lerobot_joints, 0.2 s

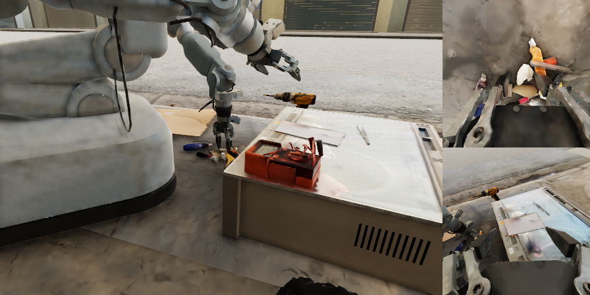R joints -123 68 69 135 29 -28 -28, 298 -323 372, 78 24 -59, 28 -96 -2, 101. L joints 18 -66 71 -80 -137 0 -58, 311 51 14, 0 0 -100, 28 -96 0, 51. Camera -196 -961 512, 40 82 -40, 90 -44 0
{"right_j1.pos": -123.2, "right_j2.pos": 67.6, "right_j3.pos": 69.5, "right_j4.pos": 135.5, "right_j5.pos": 28.9, "right_j6.pos": -27.5, "right_j7.pos": -28.5, "right_grip.pos": 100, "left_j1.pos": 17.9, "left_j2.pos": -65.9, "left_j3.pos": 70.7, "left_j4.pos": -80.0, "left_j5.pos": -137.1, "left_j6.pos": -0.1, "left_j7.pos": -57.9, "left_grip.pos": 51}

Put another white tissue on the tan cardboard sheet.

{"right_j1.pos": -123.2, "right_j2.pos": 67.6, "right_j3.pos": 69.5, "right_j4.pos": 135.5, "right_j5.pos": 28.9, "right_j6.pos": -27.5, "right_j7.pos": -28.5, "right_grip.pos": 100, "left_j1.pos": 18.3, "left_j2.pos": -66.4, "left_j3.pos": 70.9, "left_j4.pos": -79.1, "left_j5.pos": -136.8, "left_j6.pos": 0.2, "left_j7.pos": -57.4, "left_grip.pos": 51}
